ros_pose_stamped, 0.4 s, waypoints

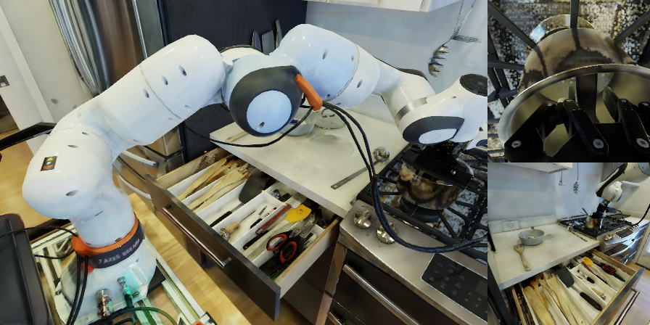R 761 -363 104, 36 11 -93, -7 99 9, 42. Camera -50 -505 637, 52 62 -59, 75 -66 -2
pose: {position: {x: 0.7609, y: -0.3625, z: 0.1042}, orientation: {x: -0.025, y: 0.981, z: 0.052, w: 0.183}}
gripper: {position: 0.0419}

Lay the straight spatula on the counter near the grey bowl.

pose: {position: {x: 0.7734, y: -0.3646, z: 0.1056}, orientation: {x: -0.027, y: 0.979, z: 0.047, w: 0.197}}
gripper: {position: 0.0380}
